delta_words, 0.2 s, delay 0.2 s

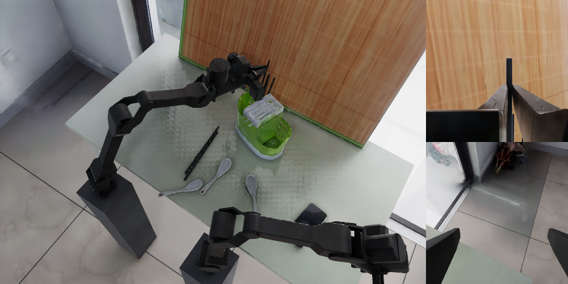R 443 932 182, 73 67 -13, -18 0 -98, 86. L 170 892 820, 88 1 47, 47 -4 -88, 4. Camera 1183, 0 86 52, 100 0 0

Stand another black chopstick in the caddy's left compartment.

R right 0 L right 1 down 56 away 1 tipaway 0 close 4
